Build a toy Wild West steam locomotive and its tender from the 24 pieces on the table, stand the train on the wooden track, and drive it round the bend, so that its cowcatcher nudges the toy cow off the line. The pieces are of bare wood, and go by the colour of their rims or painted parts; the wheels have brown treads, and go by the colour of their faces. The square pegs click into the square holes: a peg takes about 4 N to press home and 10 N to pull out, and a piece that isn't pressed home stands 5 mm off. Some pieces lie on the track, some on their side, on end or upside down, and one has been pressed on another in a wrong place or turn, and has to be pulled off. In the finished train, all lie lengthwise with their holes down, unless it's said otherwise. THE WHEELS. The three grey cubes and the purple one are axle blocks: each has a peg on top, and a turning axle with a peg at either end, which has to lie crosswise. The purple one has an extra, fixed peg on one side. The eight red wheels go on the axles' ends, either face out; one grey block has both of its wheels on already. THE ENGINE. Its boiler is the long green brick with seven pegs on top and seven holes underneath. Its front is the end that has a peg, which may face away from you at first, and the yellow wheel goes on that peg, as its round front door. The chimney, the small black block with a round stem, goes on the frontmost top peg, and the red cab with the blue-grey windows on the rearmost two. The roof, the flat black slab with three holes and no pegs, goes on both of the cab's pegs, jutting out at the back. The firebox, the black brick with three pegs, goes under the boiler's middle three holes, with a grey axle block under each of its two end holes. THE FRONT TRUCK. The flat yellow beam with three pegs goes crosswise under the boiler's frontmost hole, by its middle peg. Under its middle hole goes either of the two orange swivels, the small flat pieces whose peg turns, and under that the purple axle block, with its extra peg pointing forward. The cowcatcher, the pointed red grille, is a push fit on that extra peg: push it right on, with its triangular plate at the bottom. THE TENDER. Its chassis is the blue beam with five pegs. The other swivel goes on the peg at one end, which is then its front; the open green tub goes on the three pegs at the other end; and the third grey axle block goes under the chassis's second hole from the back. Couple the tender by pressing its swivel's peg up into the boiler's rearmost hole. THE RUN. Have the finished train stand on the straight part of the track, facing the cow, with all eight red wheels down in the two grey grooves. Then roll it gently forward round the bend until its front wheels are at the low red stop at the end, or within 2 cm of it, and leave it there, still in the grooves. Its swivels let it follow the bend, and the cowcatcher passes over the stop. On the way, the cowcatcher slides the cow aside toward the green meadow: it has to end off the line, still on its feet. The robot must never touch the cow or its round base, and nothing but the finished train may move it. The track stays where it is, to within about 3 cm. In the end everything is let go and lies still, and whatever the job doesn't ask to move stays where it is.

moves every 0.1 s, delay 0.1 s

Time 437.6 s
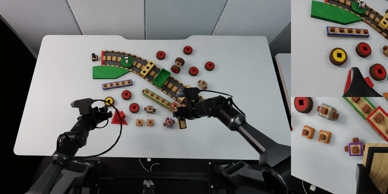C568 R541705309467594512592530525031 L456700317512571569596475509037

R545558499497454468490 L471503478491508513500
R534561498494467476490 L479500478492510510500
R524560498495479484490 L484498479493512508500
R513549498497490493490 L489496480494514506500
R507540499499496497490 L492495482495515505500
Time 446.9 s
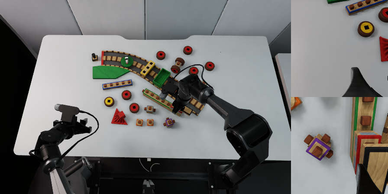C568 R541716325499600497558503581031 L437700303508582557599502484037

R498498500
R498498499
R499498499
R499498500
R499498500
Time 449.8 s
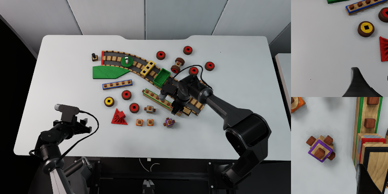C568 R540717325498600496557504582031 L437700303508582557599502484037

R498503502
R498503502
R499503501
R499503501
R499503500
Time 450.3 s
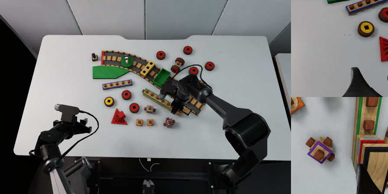C568 R539717326498600496557504582031 L437700303508582557599502484037

R499503500
R500503500
R500503500
R500502500
R500502500
R500502500
R500502500
R500502500
hold
R502502500
R503502500
R504502500
R504502500
R503502499
R504502499
R504502500
R503502501
R502502501
R501502501
R501502500
R501503499
R501503498
R502503497
R503503497
R504503498
R503503498
R502503499
R502503499
R502503499
R502503499
R502503499
R502503499
R502503498
R502503498
R502503498
R502503498
R502503498
R502503498
R502503498
R503503498
R502497498
R501490498
R501487498
R500484499500501500490
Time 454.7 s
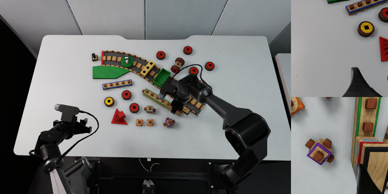C568 R539717326498600497556504583031 L437700303508582557599502484037

R500484500
R500485501
R502486501
R504487501502500501490
R504488501
R504489500
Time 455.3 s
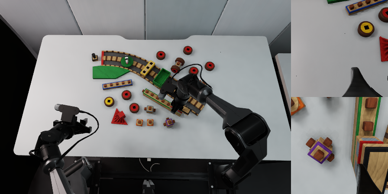C568 R539717326498600496556505583030 L437700303508582557599502484037

R504492500
R503495500
R503495500
R503494499
R502492499
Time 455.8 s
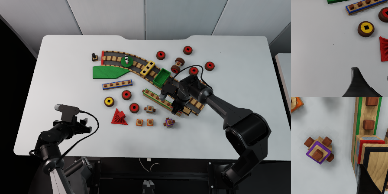C568 R540718326498600497556504583030 L437700303508582557599502484038

R502491499
R502490499
R502490499
R502491500
R502492500
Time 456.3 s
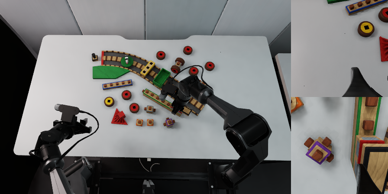C568 R540717326497600497556504583030 L437700303508582557599502484038

R501495500
R501497500
hold
hold
hold
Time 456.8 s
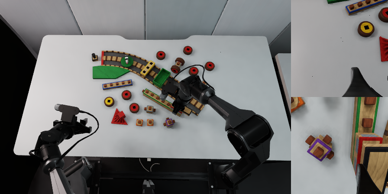C568 R540716325497600497556504583030 L437700303508582557599502484038

hold
R499500500499500499490
R498500499
R497502499
R498504500
R499505500
R499505500
R498505500
R498506500
R499506500
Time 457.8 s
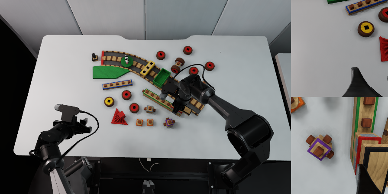C568 R540716325497600497556504583031 L437700303508582557599502484038

R499505500
R499504500
R498503501
R498503502
R497503503
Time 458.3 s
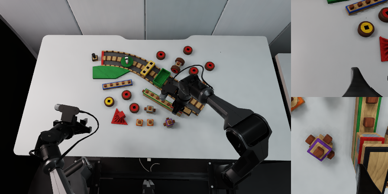C568 R540717325498600496556505582031 L437700303508582557599502484038

R498503502
R498503501
R499502501
hold
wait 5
R501500501
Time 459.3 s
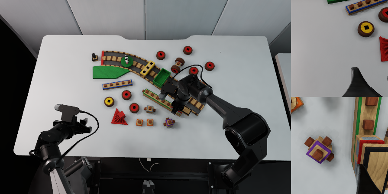C568 R540718326498600496557505582031 L437700303508582557599502484038

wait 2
R501500502
R500501502
R498501501
R497500501
R498500500
R499499499
R500499498
R500500497
R501500498
R502499499
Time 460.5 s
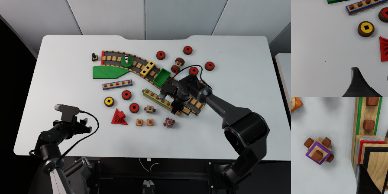C568 R540718326498600496556504582031 L437700303508582557599502484038

R501499499
R500499500
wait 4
R500501499
R500504499
R502511496499500498490
R505517492497500497490
R507523489495500496490
R510527485493500495490
R509525486492500495490
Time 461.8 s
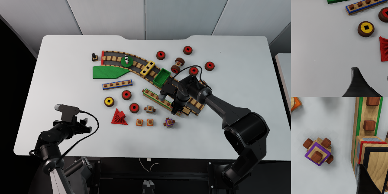C568 R540720326499600497556504583031 L437700303508582557599502484038

R509522486493500495490
R505512492496500497490
R501502498499500500490
R500500499500500500490
R500499500
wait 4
R500499500500500500524 L502501500498503500509
R499499500500500500524 L504502500496505501509
R499499501500500500516 L510503504493513503505
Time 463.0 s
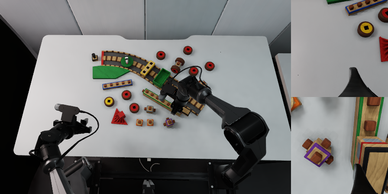C568 R540719326498600497556503583052 L438699303508582557598503482046

L516505507490520503500
R501501498 L523508512487527505500
R502501497 L528511514486531506500
R502498495498500499500 L534514515486533508500
R503495493497500499500 L536516515486534510500
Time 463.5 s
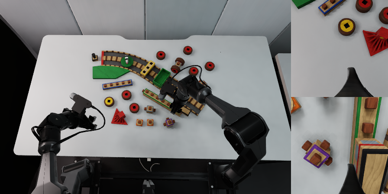C568 R539719327498600497556503583053 L446701306519590540587504450046

R504483496498500501500 L540519513488534511500
R503472500500501504500 L542521513489535512500
R524462501504508509500 L546524509491535513500
R547459500506516514500 L548526507492535514500
R566463492508522516500 L549527502494533514500
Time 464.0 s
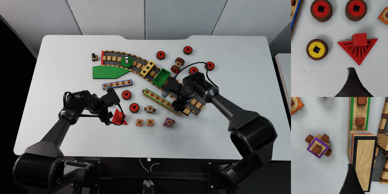C568 R547708326491600500562506578053 L466710310517598513545504411046

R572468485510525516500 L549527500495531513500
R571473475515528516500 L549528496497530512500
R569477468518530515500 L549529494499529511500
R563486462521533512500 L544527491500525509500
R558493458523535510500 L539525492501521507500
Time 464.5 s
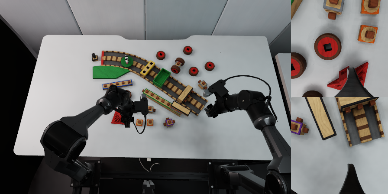C568 R578697313477593528588508547053 L486721307504600504502504400046

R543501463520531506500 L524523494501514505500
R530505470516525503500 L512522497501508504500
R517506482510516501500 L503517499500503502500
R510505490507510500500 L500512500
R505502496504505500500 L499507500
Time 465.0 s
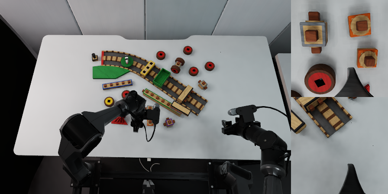C568 R590698299487584552599505516053 L492728305501600503490503401046

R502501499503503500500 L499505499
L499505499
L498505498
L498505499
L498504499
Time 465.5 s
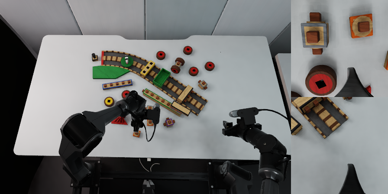C568 R590698299488583554599505514053 L492728305501600504490504401046

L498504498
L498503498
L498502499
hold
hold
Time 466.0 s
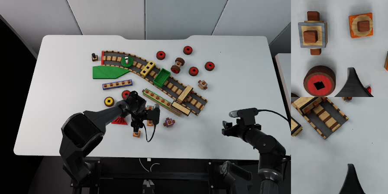C568 R590699299488583555599505514053 L492729305500600503490503401046

hold
L500498496500501500500
L500497493501503500500
L498492480501506499500
L497486471502509498500
L496491468502509499500
L495499471501508499500
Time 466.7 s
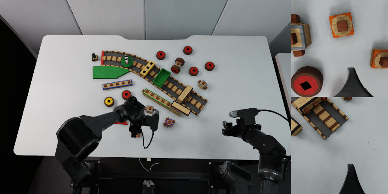C568 R590699299488583555599505514053 L489727296500600503481503402046

L496505482500505500500
L498506492
L501502499
hold
hold
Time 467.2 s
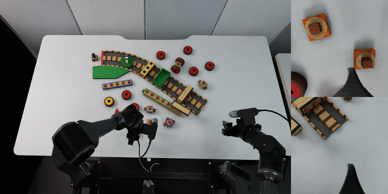C568 R590699299488583555599505514053 L488729292500600503477503403046

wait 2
L502504501500499499500
L503508503501499498500
L502515502
L501519501
L499519500
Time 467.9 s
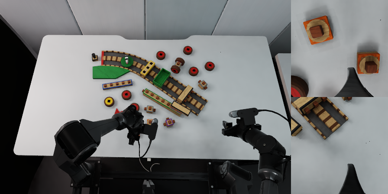C568 R590699299488583555599505514053 L488733292502600504477505403046

L499518500499499501500
L499513500
L499510500
L499506500
L499504499
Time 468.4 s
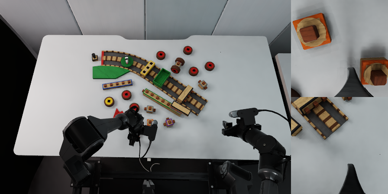C568 R590699299488583555599505514053 L488738292501600504477504403046

L499503499499499500469
L499502500499499500469
L499501500499499500483
L499501500500499500486
L500501500500499500486
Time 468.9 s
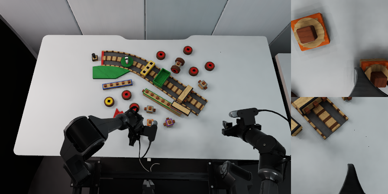C568 R590699299488583555599505514053 L488739292501600504477504403030

L500501500500499500486
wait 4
L498496499499500501490
L497492498
L497481503
L497470509
L492470537500496501490
L488475564500492501490
L477481580501490501490
L468485582500489501490
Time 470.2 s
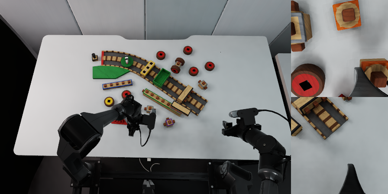C568 R590699299488583555599505514053 L486731309501600503488503401030

L456487576500490501490
L449488572500490501490
L441489566500490501490
L435489561499490501490
L431490554500490501490
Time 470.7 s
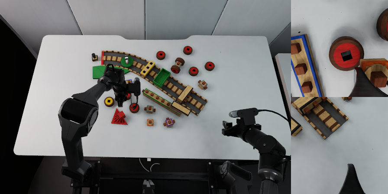C568 R590699299488583555599505514053 L470729337501600504506504400030

L430491549502490501490
L447497534502493501490
L463502522502495501490
L482504509500499501490
L493503503
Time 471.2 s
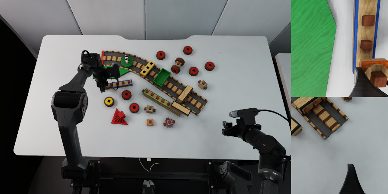C568 R590699299488583555599505514053 L448731354500600505521505402030

L497498503
L499495504
L499494503
L499494503
L499494503
L499494503
L499494503
L499495503
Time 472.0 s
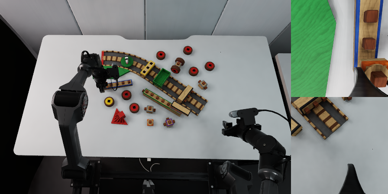C568 R590699299488583555599505514053 L447732354500600504520504402030

L500496502
L500497501
L500497500
L500498500
hold
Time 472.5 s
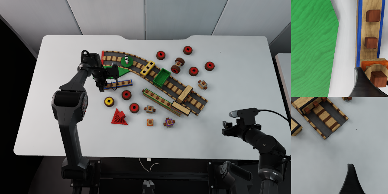C568 R590699299488583555599505514053 L447731355500600505519505402030

hold
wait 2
L501499497498500500490
L502499496497500501490
L502500497
L501503499
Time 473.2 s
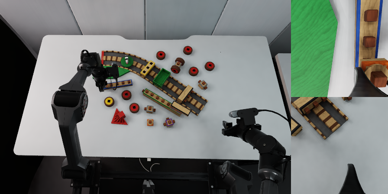C568 R590699299488583555599505514053 L447730354499600504519504402030

L502504499
L502505499
L501506499
L501506499
L502506499
L502507499
L502507499
L502506499
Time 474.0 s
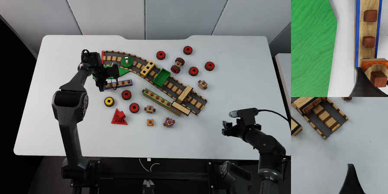C568 R590699299488583555599505514053 L447731354499600503519504402030

L502506500
L501506501500500499490
L501505502
L501505503
L501504503
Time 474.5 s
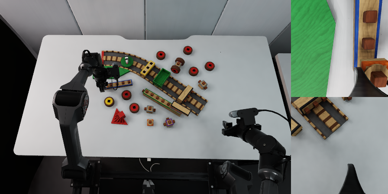C568 R590699299488583555599505514053 L447732354499600503519503402030

L501503503
L501503503
L501502503
L501502502
L501502501
hold
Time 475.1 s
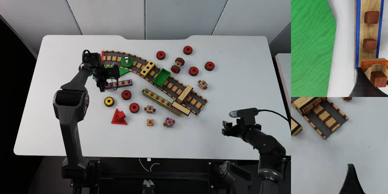C568 R590699299488583555599505514053 L448732354499600503519503402030

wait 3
L500496498
L499490497499500501490
L499487497
L499484499
L499485499
L499487499501500501490
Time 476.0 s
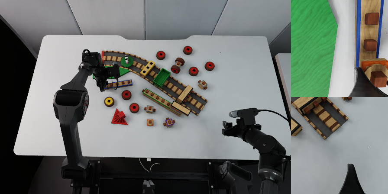C568 R590699299488583555599505514053 L448731355499600503518503402030

L497489499501499500490
L496491499
L496494499501499500490
L496495499
L496498498
L497502497
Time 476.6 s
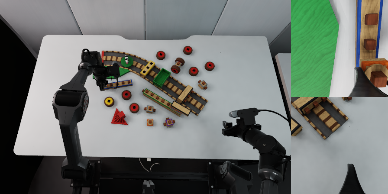C568 R590699299488583555599505514053 L448730355500600503519503402030

L497502496
L498500497
L498499497
L498498497
L498498497
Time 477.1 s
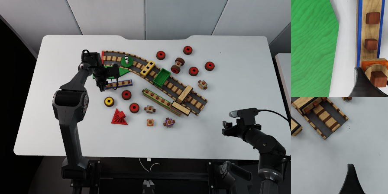C568 R590699299488583555599505514053 L448731355500600504519504402030

L498498496
L498498497
L498497499
L499496500
L499497500
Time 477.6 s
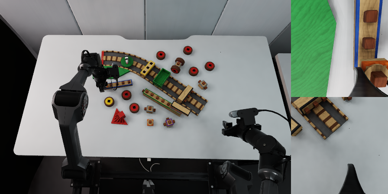C568 R590699299488583555599505514053 L447731354500600503519503402030

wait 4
L501501500
L502502500499500501490
L501503500
L501504501
L501504502
L501504502
L500505502
L500504502
L501504502
L502504502
L502505503
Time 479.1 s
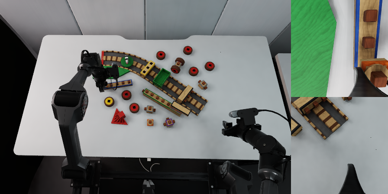C568 R590699299488583555599505514053 L447731354500600503519503402030

L501504503
L501503504
L501503504
L501503504
L501503503
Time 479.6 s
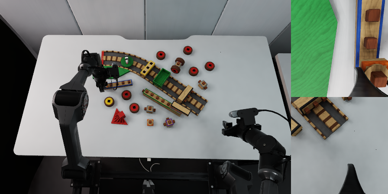C568 R590699299488583555599505514053 L447732355499600503520503402030

L501503502
L501503501
L501503501
L501503501
hold
hold
